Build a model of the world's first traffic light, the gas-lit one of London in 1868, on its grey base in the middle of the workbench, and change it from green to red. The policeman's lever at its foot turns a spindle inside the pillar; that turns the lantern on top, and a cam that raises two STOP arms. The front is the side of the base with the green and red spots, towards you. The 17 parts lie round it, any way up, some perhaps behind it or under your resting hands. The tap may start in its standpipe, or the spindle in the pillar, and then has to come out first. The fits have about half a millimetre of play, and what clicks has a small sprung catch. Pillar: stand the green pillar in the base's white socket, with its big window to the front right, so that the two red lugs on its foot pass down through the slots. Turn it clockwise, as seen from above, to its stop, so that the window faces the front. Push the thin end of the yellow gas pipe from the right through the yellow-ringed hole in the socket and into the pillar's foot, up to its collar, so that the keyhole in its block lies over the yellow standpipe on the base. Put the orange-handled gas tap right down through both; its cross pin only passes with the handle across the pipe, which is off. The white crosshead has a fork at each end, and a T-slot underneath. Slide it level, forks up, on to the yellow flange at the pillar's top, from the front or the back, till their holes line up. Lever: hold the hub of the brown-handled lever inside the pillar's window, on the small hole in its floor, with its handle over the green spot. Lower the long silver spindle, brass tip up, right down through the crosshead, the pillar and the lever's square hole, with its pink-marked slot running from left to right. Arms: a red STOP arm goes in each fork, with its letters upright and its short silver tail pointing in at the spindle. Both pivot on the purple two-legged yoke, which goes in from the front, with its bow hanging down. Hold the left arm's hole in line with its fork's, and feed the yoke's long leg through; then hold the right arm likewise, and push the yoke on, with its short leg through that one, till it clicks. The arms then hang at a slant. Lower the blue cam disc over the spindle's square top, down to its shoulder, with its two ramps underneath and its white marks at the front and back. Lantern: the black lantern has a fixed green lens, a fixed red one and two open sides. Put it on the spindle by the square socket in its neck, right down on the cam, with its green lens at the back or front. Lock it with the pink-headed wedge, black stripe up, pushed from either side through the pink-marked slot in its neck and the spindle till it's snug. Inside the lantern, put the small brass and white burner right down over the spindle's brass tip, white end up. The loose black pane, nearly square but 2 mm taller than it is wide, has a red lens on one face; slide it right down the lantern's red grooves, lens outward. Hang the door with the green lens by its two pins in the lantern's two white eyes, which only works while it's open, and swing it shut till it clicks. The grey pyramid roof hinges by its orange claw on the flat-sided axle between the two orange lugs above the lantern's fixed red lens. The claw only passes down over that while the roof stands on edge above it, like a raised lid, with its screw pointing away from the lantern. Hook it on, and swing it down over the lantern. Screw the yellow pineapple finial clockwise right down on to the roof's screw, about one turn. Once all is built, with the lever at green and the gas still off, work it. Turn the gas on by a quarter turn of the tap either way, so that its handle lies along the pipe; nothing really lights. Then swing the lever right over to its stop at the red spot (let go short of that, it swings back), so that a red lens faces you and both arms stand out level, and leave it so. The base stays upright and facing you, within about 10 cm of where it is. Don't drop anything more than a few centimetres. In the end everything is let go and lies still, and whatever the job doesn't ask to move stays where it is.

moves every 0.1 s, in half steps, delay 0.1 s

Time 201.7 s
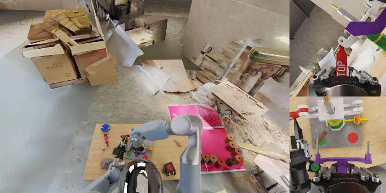C547 R492779358498600498597502474026e556640340 L467781397519500598555583489027e394757258

R485498519502492498490e520540525
R486500514
R492500515
R494498515502498500490
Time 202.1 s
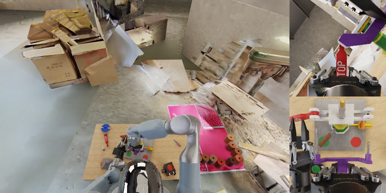C547 R490779362499600499598500479026e556645343 L467781397519500598555583489027e394757258

R496498515e516522512
R496500513e520526513
R494500511
R493498507
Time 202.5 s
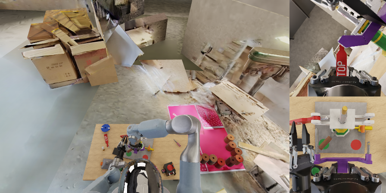C547 R490779364500600500598500480026e558648345 L467781397519500598555583489027e394757258

R495496505
R496498501
R496498501
R496498501
R496498501
R496498501
R496498501
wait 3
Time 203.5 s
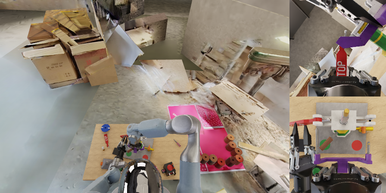C547 R489779365500600500598500480026e559648345 L467781397519500598555583489027e394757258

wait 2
R500500502
R502500502
hold
R503502504e509512507
R503502506e509514507
R503502506
R503500508
R504500510
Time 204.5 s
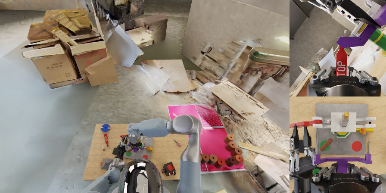C547 R490779366500600500598500480026e560650346 L467781397519500598555583489027e394757258

R504500513
R506502513
R507500517
R508500521
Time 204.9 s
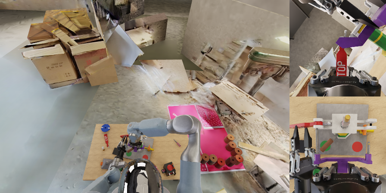C547 R490779367499600499598501481026e560650346 L467782397519500598555583489027e394757258

R508500525
R500500500500500500490
R500500500
hold
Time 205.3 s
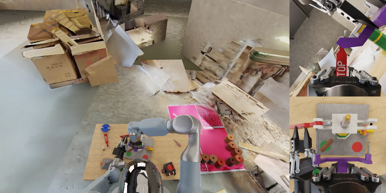C547 R490779367499600499598500481026e560651346 L467782397519500598555583489027e394757258

hold
hold
R502498498
R501498492
R501498492
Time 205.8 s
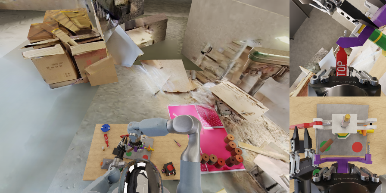C547 R490779367499600499598500481026e560650346 L467782397519500598555583489027e394757258

R500500490500500502490
R500500488500502502490
R500500490
R499498494
